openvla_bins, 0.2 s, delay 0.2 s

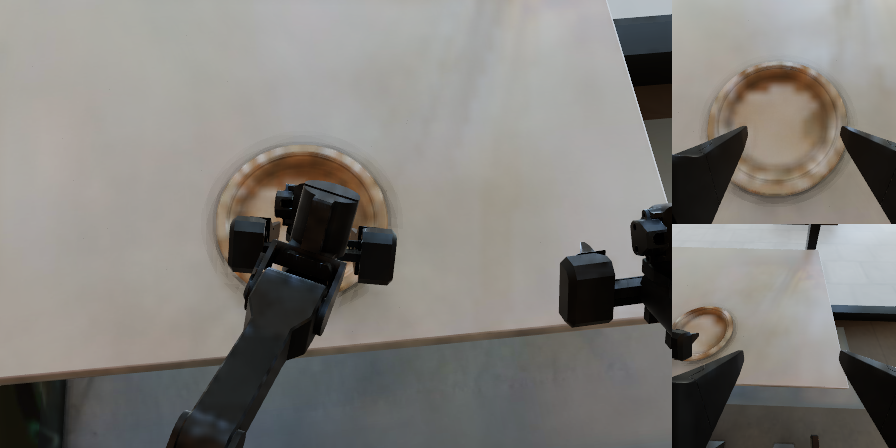R 285 22 804, -10 -40 91, 99 -12 5, 86. L -25 10 1015, 2 -30 95, 100 9 0, 86. Camera 1021, 0 -43 -90

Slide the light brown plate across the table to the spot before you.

128 128 128 128 128 128 255 122 139 102 128 128 128 255
